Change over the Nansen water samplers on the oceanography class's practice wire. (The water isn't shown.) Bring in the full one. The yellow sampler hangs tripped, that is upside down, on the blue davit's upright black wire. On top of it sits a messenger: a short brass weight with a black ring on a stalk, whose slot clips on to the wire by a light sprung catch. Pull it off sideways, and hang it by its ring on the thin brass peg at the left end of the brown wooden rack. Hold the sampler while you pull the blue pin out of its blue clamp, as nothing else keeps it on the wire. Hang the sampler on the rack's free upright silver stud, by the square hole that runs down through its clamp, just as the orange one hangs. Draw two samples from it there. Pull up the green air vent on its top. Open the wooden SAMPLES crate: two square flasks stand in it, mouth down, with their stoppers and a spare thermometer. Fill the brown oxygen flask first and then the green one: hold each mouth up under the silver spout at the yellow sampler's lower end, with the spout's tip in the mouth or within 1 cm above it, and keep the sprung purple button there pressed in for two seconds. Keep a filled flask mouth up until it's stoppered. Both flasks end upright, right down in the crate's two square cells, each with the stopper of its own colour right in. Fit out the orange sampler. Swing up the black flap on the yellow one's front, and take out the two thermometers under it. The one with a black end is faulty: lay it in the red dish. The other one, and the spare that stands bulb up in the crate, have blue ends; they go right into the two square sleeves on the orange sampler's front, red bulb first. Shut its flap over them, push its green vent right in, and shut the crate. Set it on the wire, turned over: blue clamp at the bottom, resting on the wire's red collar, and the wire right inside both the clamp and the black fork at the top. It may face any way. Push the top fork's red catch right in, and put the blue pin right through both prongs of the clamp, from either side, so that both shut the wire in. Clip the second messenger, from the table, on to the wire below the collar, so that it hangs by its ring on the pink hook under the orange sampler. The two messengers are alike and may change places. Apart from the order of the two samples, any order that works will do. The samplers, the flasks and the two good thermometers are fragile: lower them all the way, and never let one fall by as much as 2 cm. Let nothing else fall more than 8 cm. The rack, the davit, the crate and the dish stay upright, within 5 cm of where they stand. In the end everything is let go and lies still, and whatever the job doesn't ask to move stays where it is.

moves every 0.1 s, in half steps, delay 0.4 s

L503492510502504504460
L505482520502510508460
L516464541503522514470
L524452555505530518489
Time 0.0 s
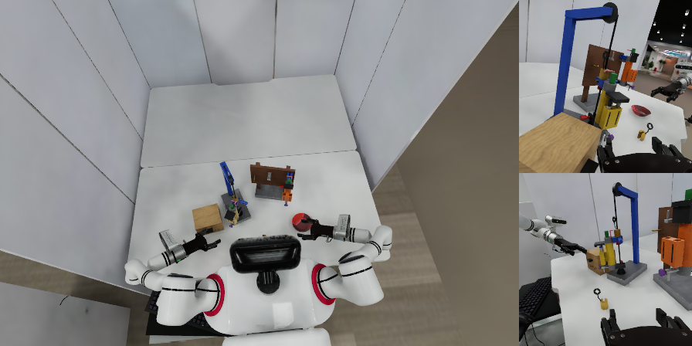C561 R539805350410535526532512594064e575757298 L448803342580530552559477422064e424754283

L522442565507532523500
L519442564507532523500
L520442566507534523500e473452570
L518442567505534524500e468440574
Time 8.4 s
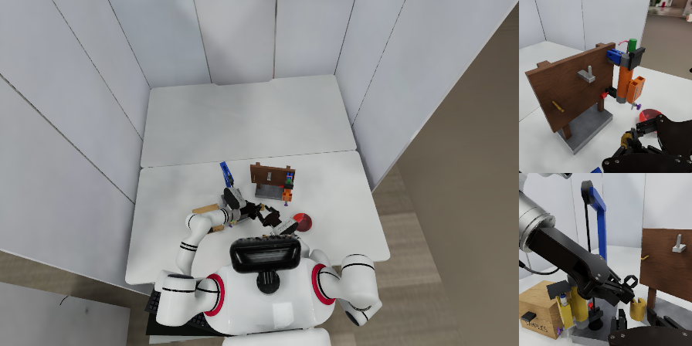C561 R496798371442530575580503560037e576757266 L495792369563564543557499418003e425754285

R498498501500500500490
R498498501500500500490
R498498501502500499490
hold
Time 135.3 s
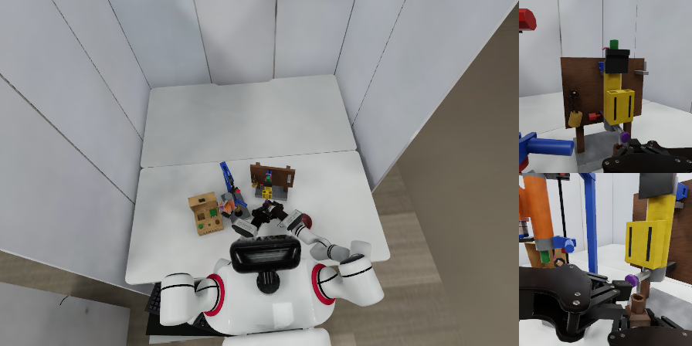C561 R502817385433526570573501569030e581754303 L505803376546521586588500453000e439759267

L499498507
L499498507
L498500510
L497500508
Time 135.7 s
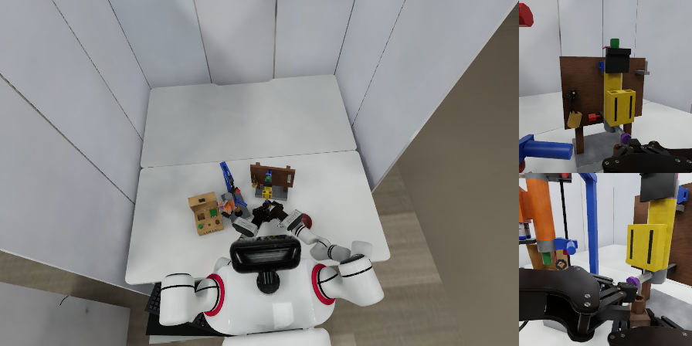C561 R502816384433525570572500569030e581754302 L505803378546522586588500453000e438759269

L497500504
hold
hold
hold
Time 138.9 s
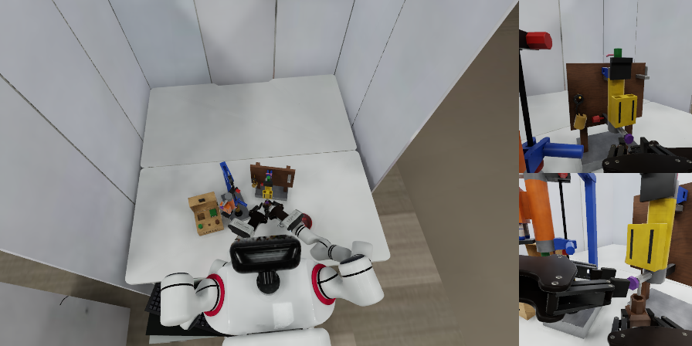C561 R503816384433526570573501569030e582753302 L498800371546526585588500453035e433757259

R504500487 L464504455490500507500
R504498478 L456496448489500505500
R506500472502498499490 L445498440488498506500
R506502481 L463504458489500505500
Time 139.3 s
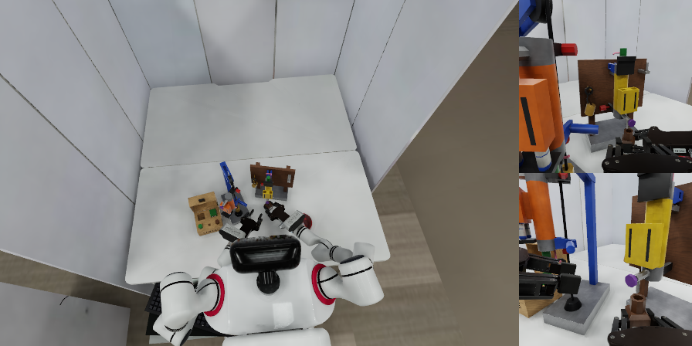C561 R504817383434526570573501568030e584753300 L490799363544533583588500453035e428752248

R487496479500494500490 L465504457489500505500
R468488472501490502490 L458498447489500505500
R460488464501488502490 L447498439488498506500
R477496476500492500490 L464502455489500505500
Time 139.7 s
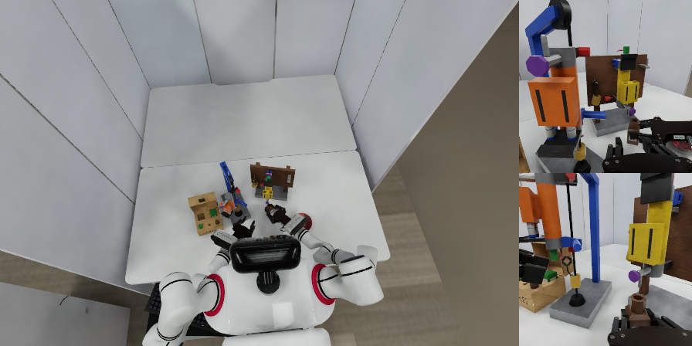C561 R505817379433526570572500569030e585753298 L482797354543539581589500454035e424747240

R469494469500490500490 L467504461489500505500
R454490458502486499490 L463502458489500505500
R460490464502488499490 L469504466491500505500
R460490466500490500490 L492512488
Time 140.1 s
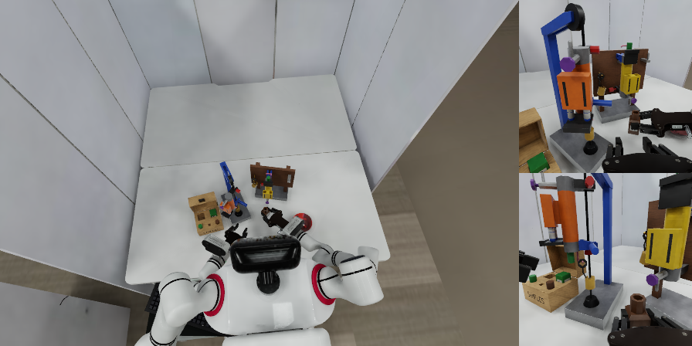C561 R499815374429525566568501573030e586753297 L475796346541545579589500454035e420741234

R453488456500486500490 L506516508
R459490463500488500490 L510512511
R460490466500488500490 L506504504
R452486459501486502490
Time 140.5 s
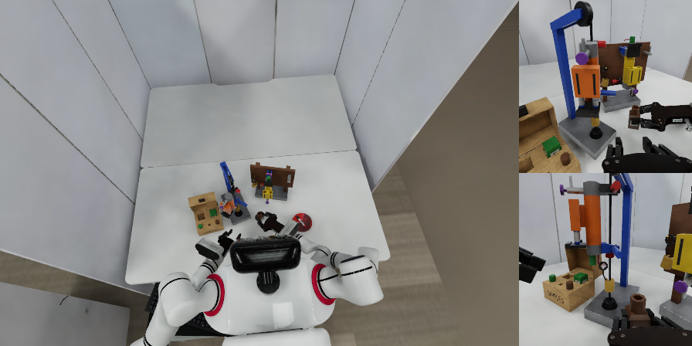C561 R490812366423525559561500579030e586753297 L470797342539550577589500455035e417737231

R460488464501488502490
R465490471500490500490
R465490471502490499490
R465490471501490502490
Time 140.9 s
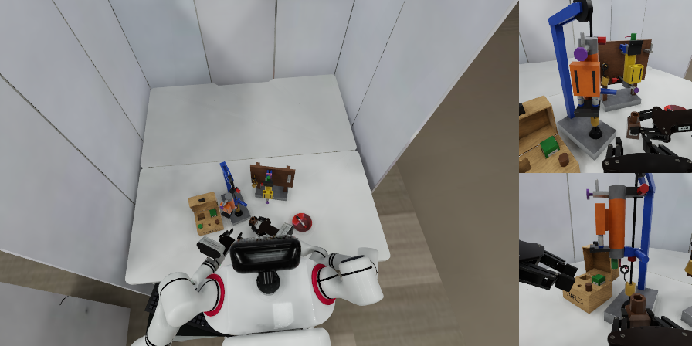C561 R482810358418524553554500584030e586754297 L470798343539550577589500455035e418738232

R472492476501492502490
R481494485
R484494486
R484496486500496500490
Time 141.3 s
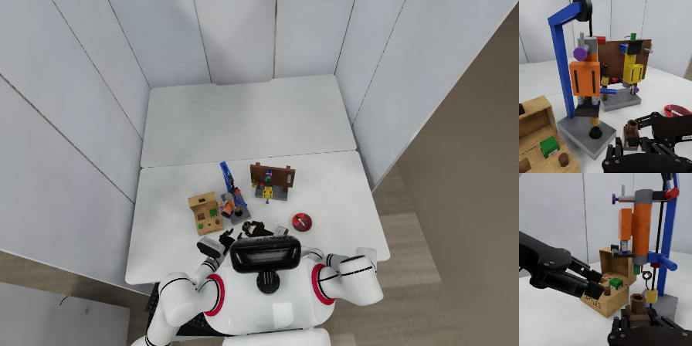C561 R476809353416524548549500587030e585754297 L471798343539550577589500455035e418738232

R485496488
R487496488500496500490
R488496490
R488498490500496500490
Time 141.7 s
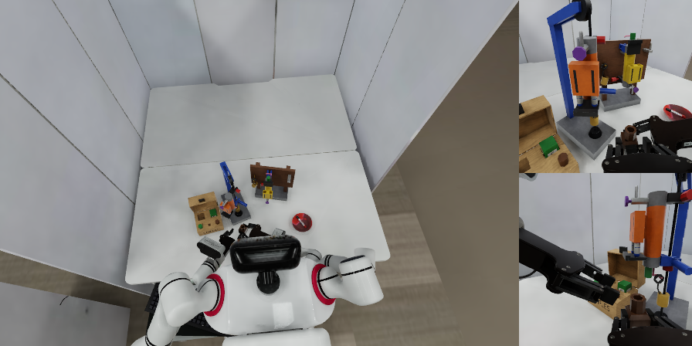C561 R474808351415524546547500588030e584754297 L471798343540550577589500454035e418738232

R488496490
R488496490
R493498495
R496500497
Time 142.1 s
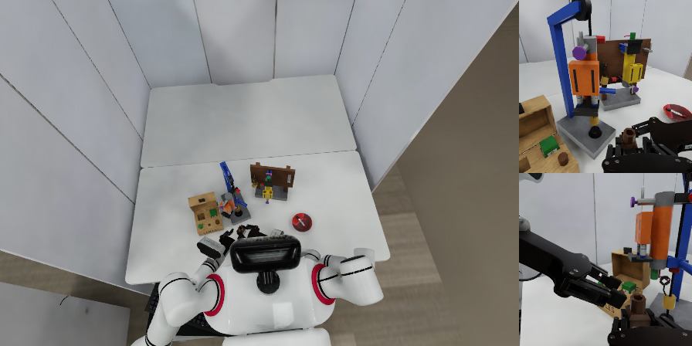C561 R472808350414524545546500589030e583755297 L471798343540550577589500454035e418738232

hold
hold
hold
hold
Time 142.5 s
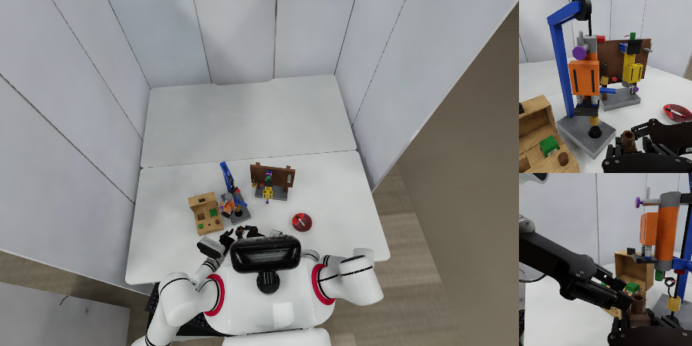C561 R471807348413524544545500589030e583755297 L471798343540550577589500454035e418739232

hold
L503502505
L505504509
L508508521
L513512529
L514512529
L513506525
L505502515502502499474
L505498509502502499474
